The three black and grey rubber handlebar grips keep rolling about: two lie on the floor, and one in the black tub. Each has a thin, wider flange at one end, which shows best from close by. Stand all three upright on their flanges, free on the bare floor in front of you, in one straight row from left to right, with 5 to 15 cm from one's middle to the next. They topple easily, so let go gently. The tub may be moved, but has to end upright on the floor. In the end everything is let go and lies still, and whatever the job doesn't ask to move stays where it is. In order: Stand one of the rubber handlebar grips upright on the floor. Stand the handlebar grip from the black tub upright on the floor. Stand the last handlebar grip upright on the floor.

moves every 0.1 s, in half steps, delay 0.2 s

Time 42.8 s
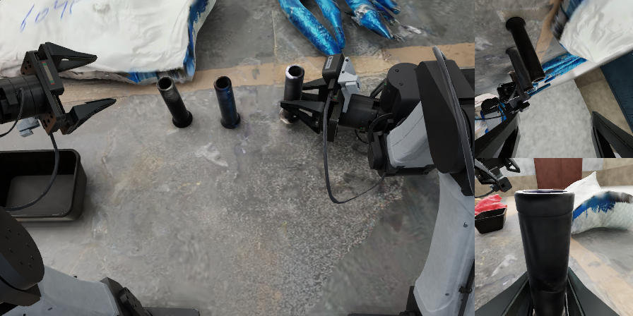C566 R511652346403506525526508596030 L437626341568549555461460583070

R496492498506496500490
R497496500
hold
hold
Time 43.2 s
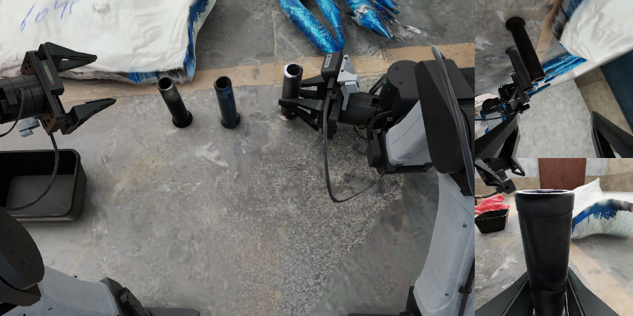C566 R510650346403505523523503597030 L437626341568549555461460583070

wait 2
R501510501506502500490
R501520501510502502490
R500536500506500500490
R500544500500500500490
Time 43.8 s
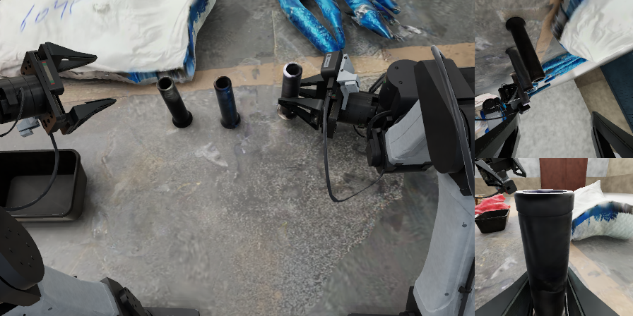C566 R510651347403504523523501597030 L437626341568549555461460583070

R500532500
R501520501500500500490
R500510500
R500506500
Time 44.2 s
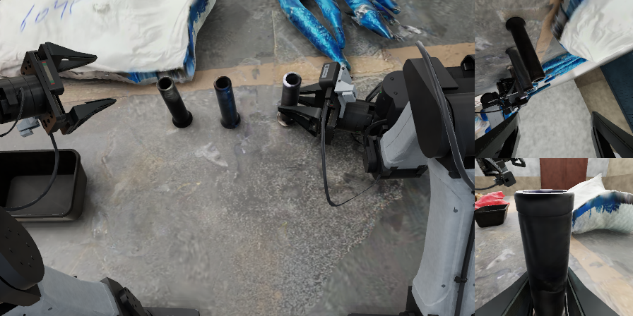C566 R510657346403504523523501597030 L437626341568549555461460583070

R500506500
R500506500
R500508500497502500506
R500506500
R500506500497502500514
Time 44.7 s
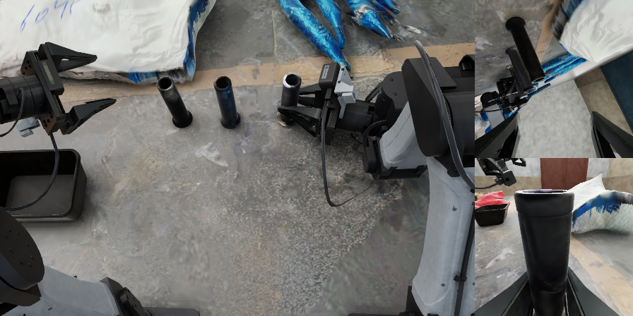C566 R510657347403504522522500597030 L437626341568549555461460583070

R500506500
R500506500497502500506
R501504501
R501502501499502501528
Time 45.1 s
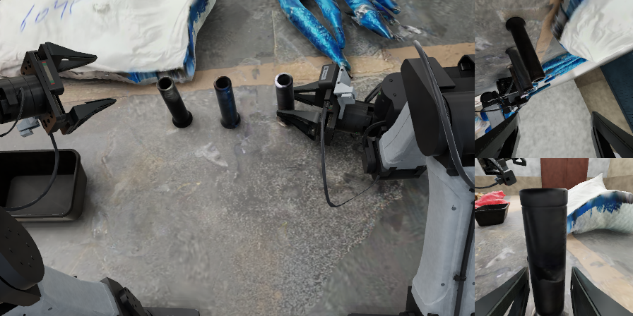C566 R509657346403504522522501598042 L437626341568549555461460583070

R501502501499502501529
R503502500500502500516
hold
hold
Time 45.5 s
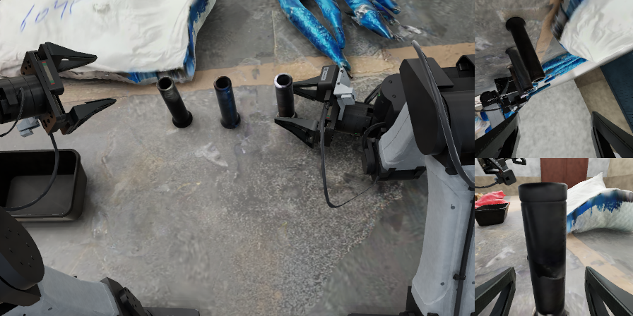C566 R509658346403504522522501597070 L437626341568549555461460583070

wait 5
R519492491500496500500
R536490480497494500500
R564468481500506500500
R590442487503522500500
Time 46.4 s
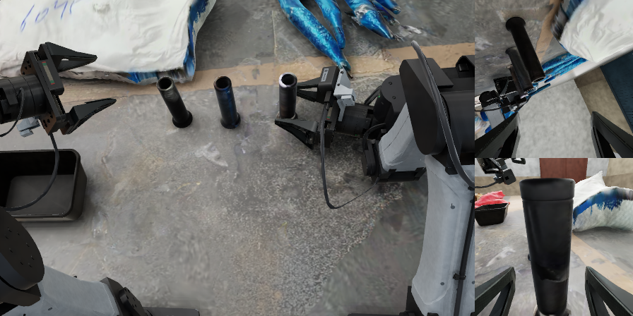C566 R510659346403504523523503597070 L437626341568549555461460583070

R594426486504536499500
R586426480501546499500
R572438474496532501500
R562448472494514503500
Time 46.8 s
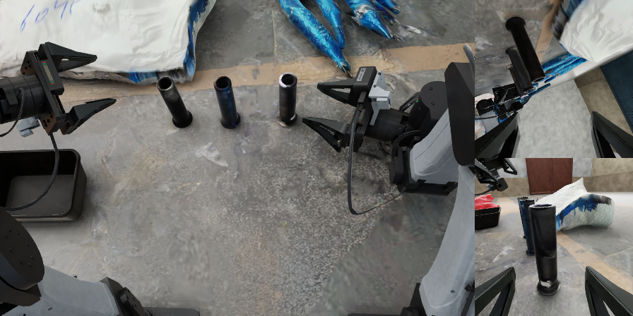C566 R523651342407505536536503593070 L437626341568549555461460583070

R553456489499506501500
R537462493500502500500
R516478493
R504488493
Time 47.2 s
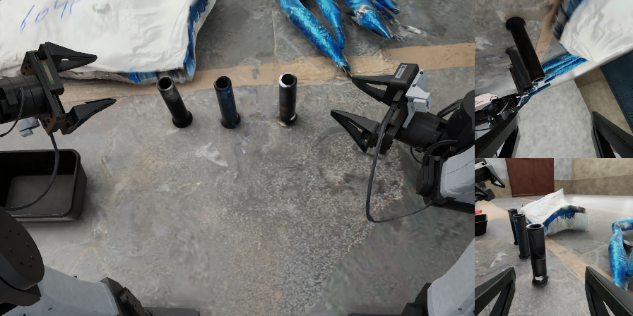C566 R534642339412504548548501588070 L437626341568549555461460583070

R502496493
R503494494
R502494496
R502492496
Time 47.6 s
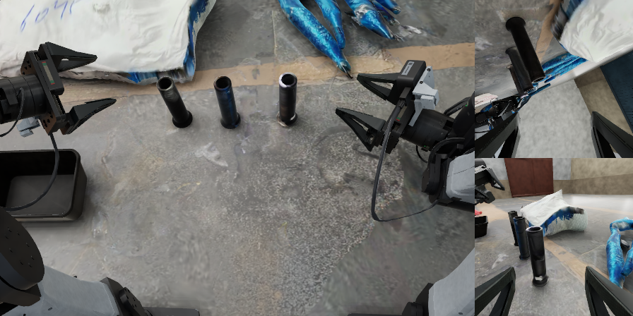C566 R535641338412504548548502588070 L437626341568549555461460583070

R502492496
R501492499
R500496500
hold
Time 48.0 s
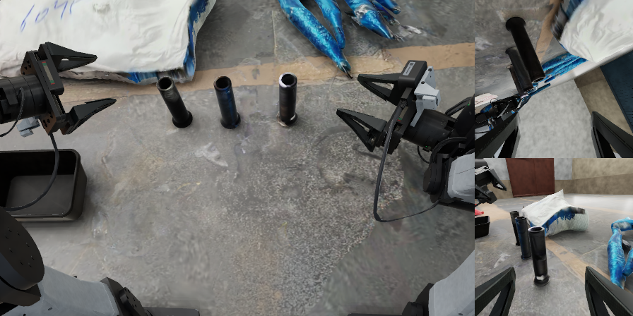C566 R535641338412505547547503588070 L437626341568549555461460583070

hold
hold
hold
hold
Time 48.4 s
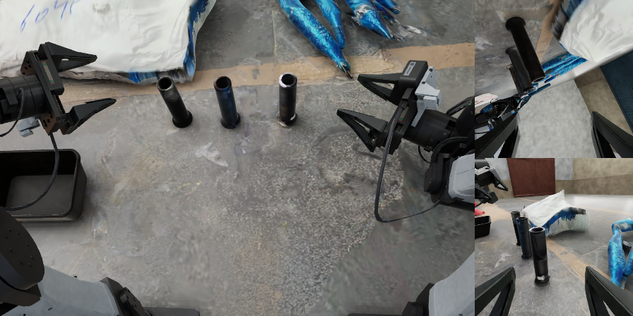C566 R535641338412504546547502588070 L437626341568549555461460583070

hold
hold
hold
hold
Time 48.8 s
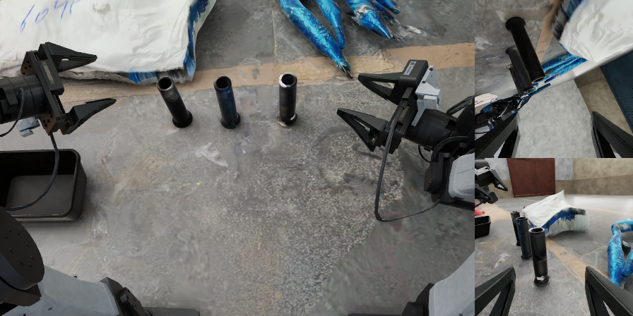C566 R535640338412504546547502588070 L437626341568549555461460583070

hold
hold
hold
hold
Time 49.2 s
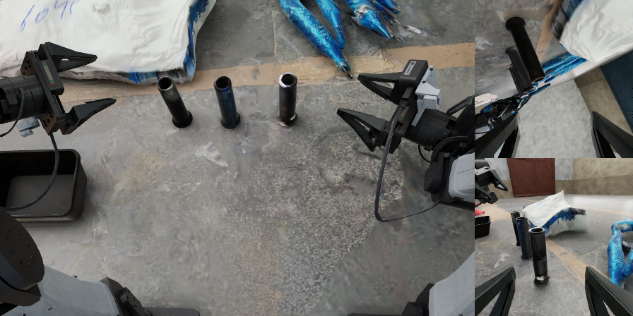C566 R535640338412504546547502588070 L437626341568549555461460583070

done
